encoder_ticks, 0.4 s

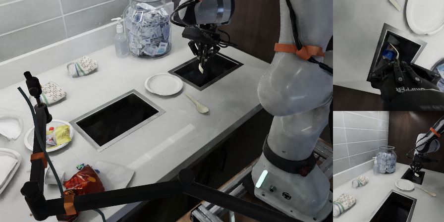R joints -14 24 -9 -123 8 148 36, 529 -228 52, 1 0 -100, 91 41 1, 8. Camera -218 600 726, 58 -49 -65, -64 -77 1
1888,2320,1946,650,2139,3733,2461,8

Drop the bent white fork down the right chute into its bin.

1868,2398,1955,725,2155,3729,2433,0
